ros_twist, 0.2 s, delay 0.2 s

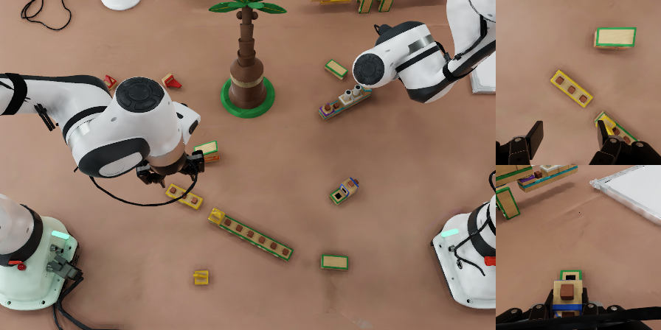R 513 -403 38, 56 -44 -70, -61 -79 1, 32. L 111 169 164, 0 -1 -100, 22 -97 1, 65. Camera -236 -6 1048, 40 2 -92, 0 -100 -2

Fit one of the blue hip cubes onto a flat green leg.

right_twist: {linear: {x: -0.016, y: 0.002, z: -0.034}, angular: {x: 0.01, y: 0.03, z: 0.01}}
right_gripper: {position: 0.000}
left_twist: {linear: {x: 0.000, y: 0.000, z: 0.000}, angular: {x: 0.00, y: 0.00, z: 0.00}}
left_gripper: {position: 0.065}
